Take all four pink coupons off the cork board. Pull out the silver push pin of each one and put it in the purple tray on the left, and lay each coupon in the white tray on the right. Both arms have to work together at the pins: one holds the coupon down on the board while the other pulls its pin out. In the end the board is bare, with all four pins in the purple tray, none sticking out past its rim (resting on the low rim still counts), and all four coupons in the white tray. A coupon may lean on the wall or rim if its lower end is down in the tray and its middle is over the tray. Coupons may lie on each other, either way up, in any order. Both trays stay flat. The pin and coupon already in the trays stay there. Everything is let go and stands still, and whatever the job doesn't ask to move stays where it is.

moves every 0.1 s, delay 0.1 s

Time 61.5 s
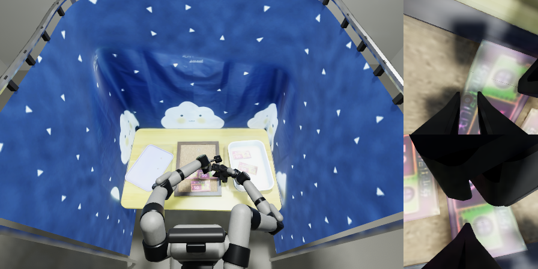C556 R513831391430570511516500599000e580768304 L506832401520598507536500407017e449747339

R500502499 L498500502500500500493
R500501498 L499500500500500500495
L500500499500499500495
L500500499500500500495
L500500500500500500495
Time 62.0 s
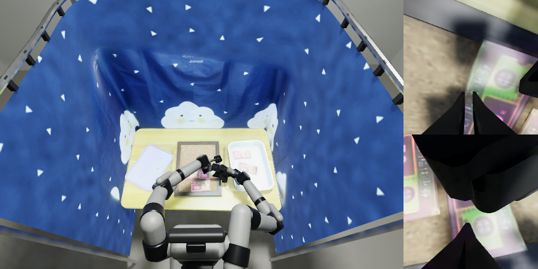C556 R513831391430570511516500599000e580768304 L506832402519598508536501407008e450747339

L500500499499500500505
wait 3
L499498500
L499497501
L500495501
L500493501
L500491500
L500489501
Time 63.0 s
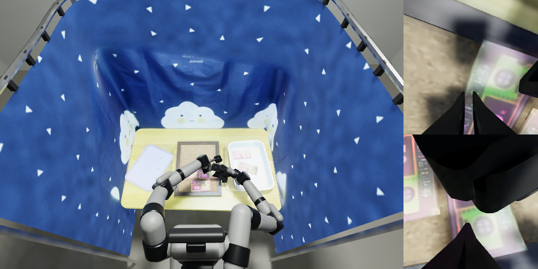C556 R513831391430570511516500599000e580768304 L506832402519598508536500407008e449746339

R500493500 L493487502
R500485500 L488487503
R500483502500499497540 L476485505
R498483507501498495540 L468483505
R498486509502498495540 L475486505
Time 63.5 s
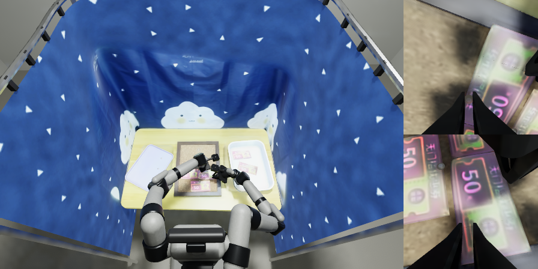C556 R512829388431572508515503599021e581767305 L500827402519598507535500406008e444744339

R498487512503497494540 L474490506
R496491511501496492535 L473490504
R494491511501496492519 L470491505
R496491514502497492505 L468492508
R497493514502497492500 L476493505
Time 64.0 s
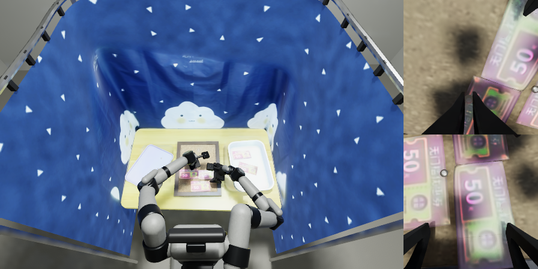C556 R509827389439579503507501600079e579764310 L484824405518598508536501407008e434740337

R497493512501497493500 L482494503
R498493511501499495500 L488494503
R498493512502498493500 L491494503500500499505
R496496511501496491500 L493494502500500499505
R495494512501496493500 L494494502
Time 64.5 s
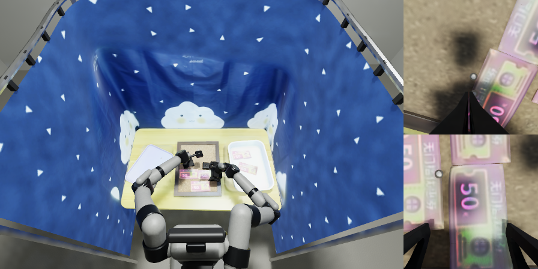C556 R507828391449586499501502600079e576762315 L475823406518598508537501407001e428738336

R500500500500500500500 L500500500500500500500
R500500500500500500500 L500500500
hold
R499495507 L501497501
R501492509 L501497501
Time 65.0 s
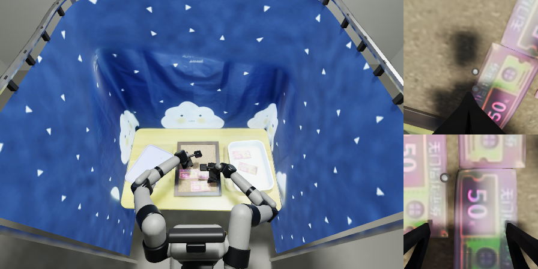C556 R505830389452588496498504600079e574762317 L474824406517598507537501407000e428737335

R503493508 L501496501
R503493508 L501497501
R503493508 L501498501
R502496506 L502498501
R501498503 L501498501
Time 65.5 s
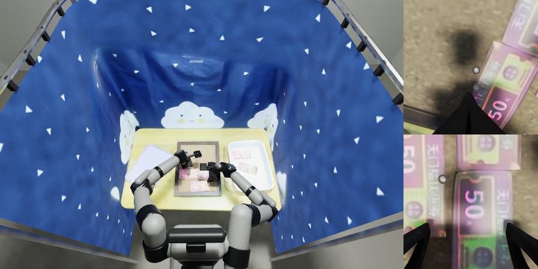C556 R505829390452588496497503600079e574762318 L473824406517598507537501407000e427737335

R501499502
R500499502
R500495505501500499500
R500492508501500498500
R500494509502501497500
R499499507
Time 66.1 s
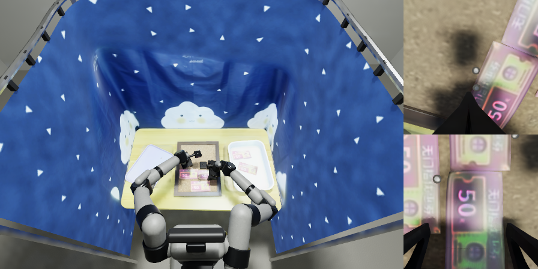C556 R505826393454589498498501600079e573761319 L473824406517598507537501407000e427737335

R500501506501501498500
R500502504
R499502504
R499504503500500499500
R499504503501500498500
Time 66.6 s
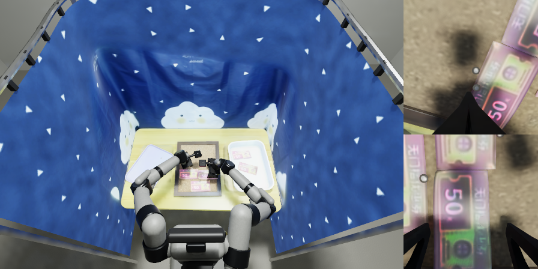C556 R505826396456590500499499600079e572760321 L473824406517598507537501407000e427737335

R498502502
R498501501
hold
hold
hold
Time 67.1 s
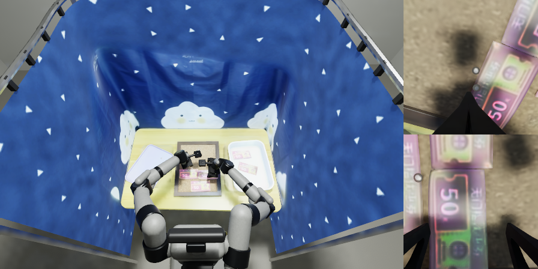C556 R505827397457590501499499600079e571760321 L473824406517598507537501407000e427737335

hold
R499504496
R499507494499499500500
R500506495
R500505496
R500507494
R499507493
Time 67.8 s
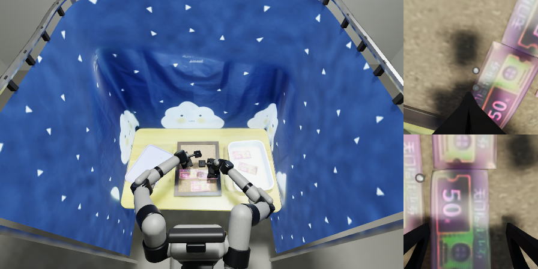C556 R505828396458591500498499600079e571761321 L473824406517598507537501407000e427737335

R500506494
R500505497
R499505499
R499504499
R500505498
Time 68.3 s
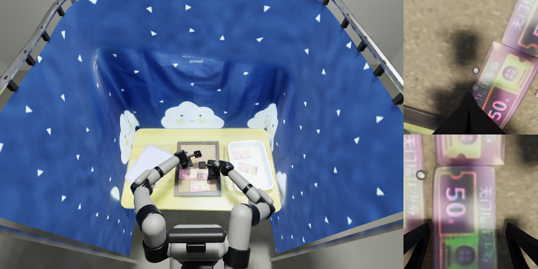C556 R505830395458591500498499600079e571761320 L473824406517598507537501407000e427737335

R499505498
R499504499
R499503499
R498501499
R499501499
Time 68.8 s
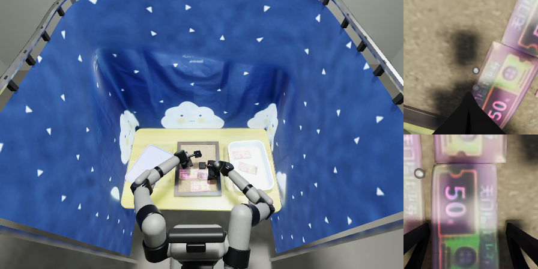C556 R505831394458591500498500600079e571762320 L473824406517598507537501407000e427737335

R499501499
hold
hold
hold
hold
R500501500
R500502500
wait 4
R500501500498500500500
hold
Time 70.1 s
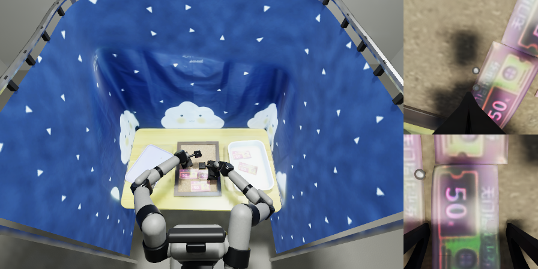C556 R505832394458591500498500600079e571762320 L473824406517598507537501407000e427737335

R500501500499500500495
R501501499499500500495
R501501498499500500495
R501501499499500500495
R500501499499500500495
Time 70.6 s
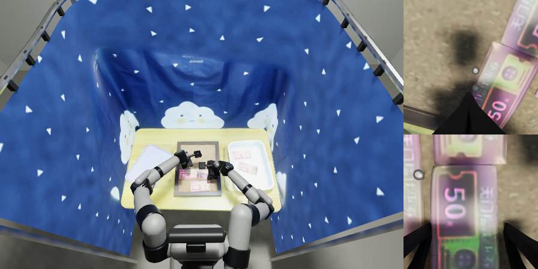C556 R505832395458591499498500600072e570762320 L473824406517598507537501407000e427737335

R500500499499500500495
R501500499499500500495
R501501499499500500495
R500500499499500500495
R500500499499500500495
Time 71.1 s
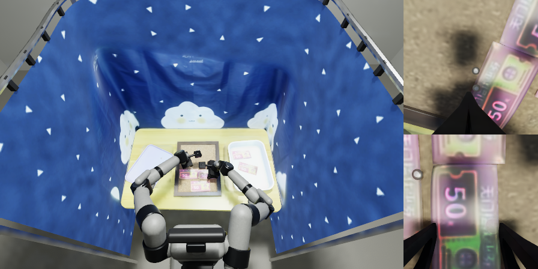C556 R505832395458591499498500600063e570762321 L473824406517598507537501407000e427737335

R500500499500500500495
R500501499500500500495
R499500500500500500495
R499500499500500500495
R500500499500500500507
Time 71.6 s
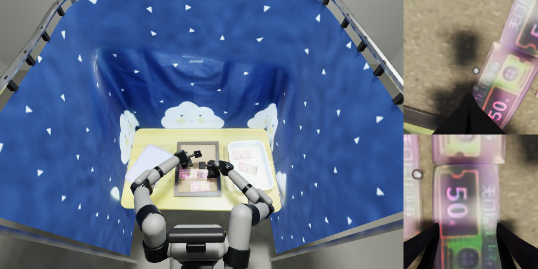C556 R505832395458591499498500600059e570762321 L473824406517598507537501407000e427737335

hold
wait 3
R500498500
R500496500
R500493500
R500489501
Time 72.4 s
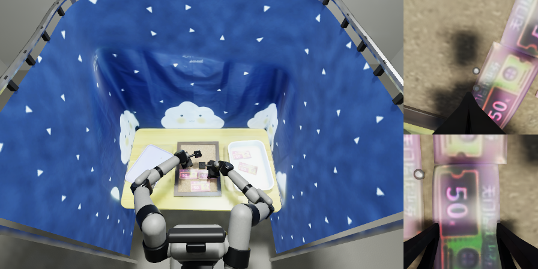C556 R505832394458591498498501600059e570762320 L473824406517598507537501407000e427737335

R500490503
R500494503
R500495503
R500495503
R500495504
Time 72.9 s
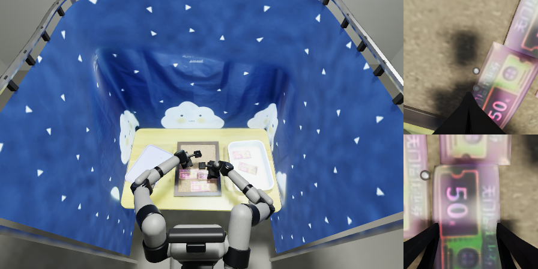C556 R505831393458591498498502600059e571762320 L473824406517598507537501407000e427737335

R500495504
R500497503
hold
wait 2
R501494500
R502489500
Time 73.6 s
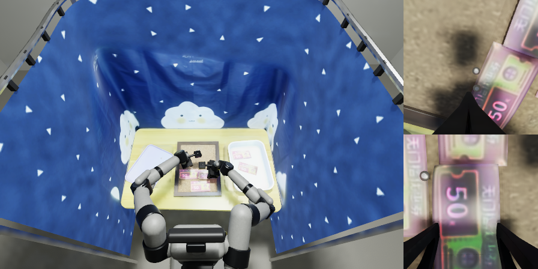C556 R505830394458591498498501600059e571761320 L473824406517598507537501407000e428737335

R506485502 L501500500500495500517
R511485503 L502500500499490501517
R521482504500503499500 L503500500499488501511
R528479506501505499500 L505502498499489500500
R523484506501504500500 L501503498499492500500
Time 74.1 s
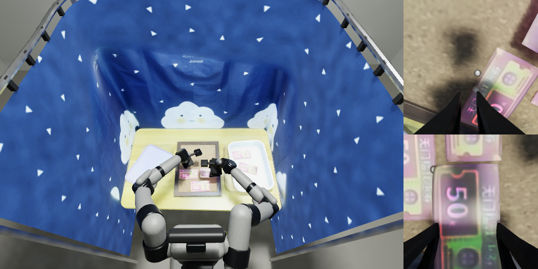C556 R510822394457590498500502600059e575757320 L474822406516598509548501412016e429739336

R526489505500504500500 L500503499499494500500
R530490504500504500500 L501501499500493500500
R536489506501504499500 L502501499500491501500
R523494503 L501502498499494501500
R521499501500502500500 L502502498499495500500
